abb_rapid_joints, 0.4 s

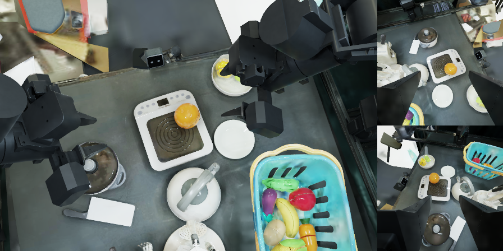R joints 1 72 81 -55 1 0, -62 -128 289, -11 68 -72, 98 17 1, 44. L joints -1 79 83 -53 0 4, -83 103 268, -14 -64 -76, -96 28 -5, 78. Camera 119 -29 781, -30 9 -95, 27 96 1
T_ROB_R: MoveAbsJ [0.6,72.3,81.0,-55.0,1.0,0.3], vmax, fine, tool0;
T_ROB_R: g_MoveTo 43.9;
T_ROB_L: MoveAbsJ [-0.7,79.0,82.9,-53.0,-0.1,4.2], vmax, fine, tool0;
T_ROB_L: g_MoveTo 77.9;

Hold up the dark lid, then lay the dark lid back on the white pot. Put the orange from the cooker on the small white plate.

T_ROB_R: MoveAbsJ [1.5,72.2,78.3,-57.0,1.2,0.9], vmax, fine, tool0;
T_ROB_R: g_MoveTo 44.5;
T_ROB_L: MoveAbsJ [-1.4,83.0,85.0,-54.8,0.0,7.0], vmax, fine, tool0;
T_ROB_L: g_MoveTo 78.2;
